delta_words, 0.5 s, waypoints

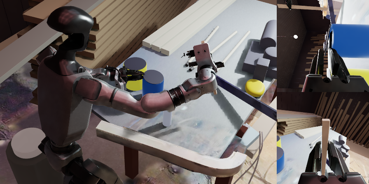R 234 654 971, 12 2 99, 94 -31 -11, 11. L 12 832 1076, 100 0 -1, 0 100 -1, 10. Camera 957, 0 65 76, 100 0 0

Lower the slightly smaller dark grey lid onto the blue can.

R right 0 close 11 L left 18 up 21 tipaway 1 cw 2 tipleft 9 open 1
